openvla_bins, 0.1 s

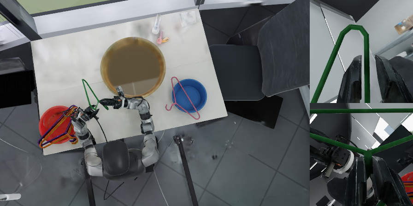R -271 -6 1177, -90 -5 -44, -37 -48 80, 10. L -270 24 1053, 67 -39 -63, 67 68 29, 17. Camera 1478, 0 -20 -98

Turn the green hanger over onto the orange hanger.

128 128 128 128 128 128 0 127 128 128 127 129 128 43
